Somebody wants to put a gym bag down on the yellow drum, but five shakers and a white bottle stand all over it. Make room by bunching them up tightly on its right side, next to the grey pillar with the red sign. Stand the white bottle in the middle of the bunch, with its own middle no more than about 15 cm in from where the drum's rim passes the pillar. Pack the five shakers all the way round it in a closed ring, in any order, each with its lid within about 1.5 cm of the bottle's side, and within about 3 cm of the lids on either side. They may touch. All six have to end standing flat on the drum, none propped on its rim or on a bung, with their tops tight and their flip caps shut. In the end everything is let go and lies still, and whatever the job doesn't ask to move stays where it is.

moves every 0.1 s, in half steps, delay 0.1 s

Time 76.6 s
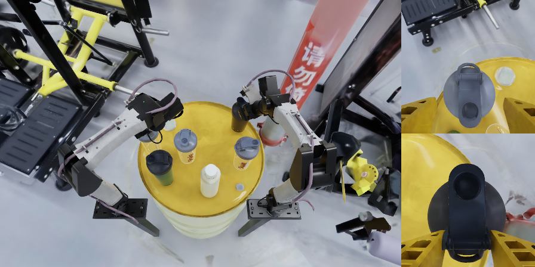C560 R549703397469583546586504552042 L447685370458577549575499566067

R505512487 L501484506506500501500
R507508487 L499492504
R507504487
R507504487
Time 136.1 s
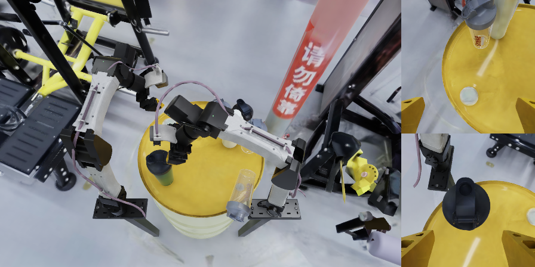C560 R470675337440580493488501599068 L463675393564575518512513402093

R487590493495500488500
R494582492495500488500
R500562492494500490500
R504548493496500491500
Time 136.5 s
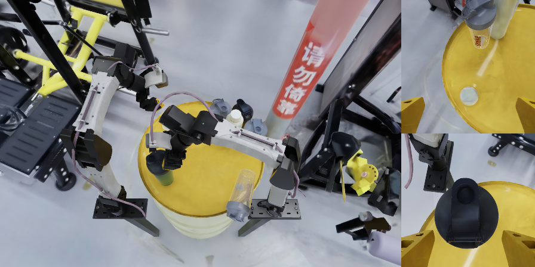C560 R466685337441581491488502599068 L463675393564575518512513402093

R508538494496502491495
R509532496496502493495
R511530497496502493491
R513528497496500493491
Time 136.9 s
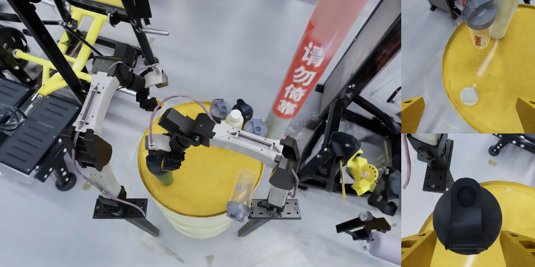C560 R465687336442581491488502599061 L463675393564575518512513402093

R513526497496500493493
R511526497498500493500
R509518498498500493500
R506508499
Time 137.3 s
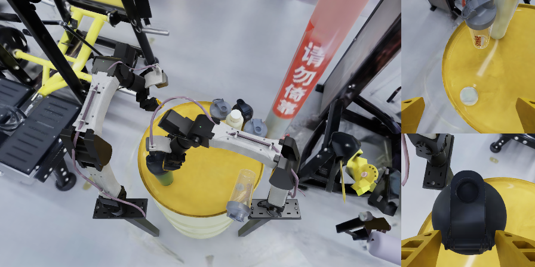C560 R466690336443582491488503599053 L463675393564575518512513402093

R504504501
R504504501500500498495
R504504501500500498495
R504504501500500498491
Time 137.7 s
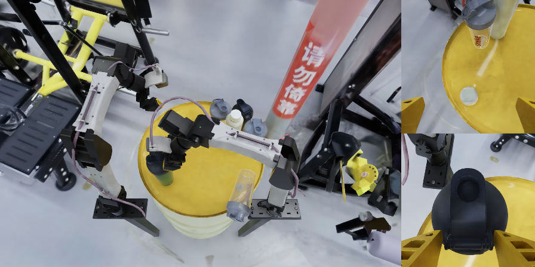C560 R466690336444582490488503599050 L463675393564575518512513402093

R502502500500500500491
R502502500500500500491
R502502499500500500491
R502502499500500500495
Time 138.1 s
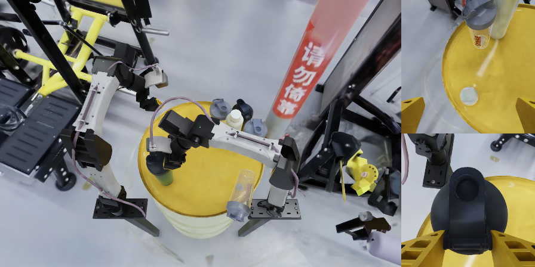C560 R466691336444582490488504599042 L463675393564575518512513402093

R502502499500500500495
R502490499500500500495
R502480500500500500506
R500466500
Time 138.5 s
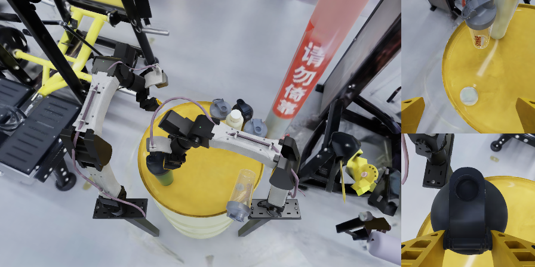C560 R466691336444582490488504599042 L463675393564575518512513402093

R498452501
R489454503
R482458508504500509500
R482458506503500511500
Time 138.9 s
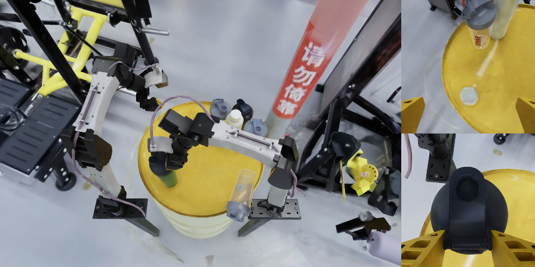C560 R469690335449585489489506599042 L463675393564575518512513402093

R482460506503500511500
R482458506505500514500
R482460506505500514500
R486464505503500511500
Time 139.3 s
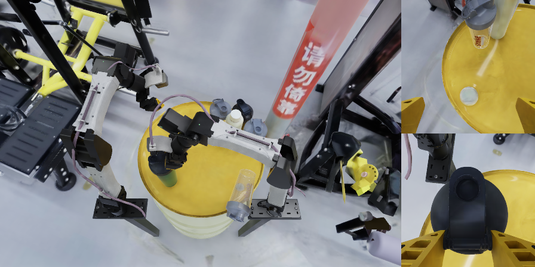C560 R468689335448585489489506599042 L463675393564575518512513402093

R491474504502500509500
R494484501
R496494499
R499496498
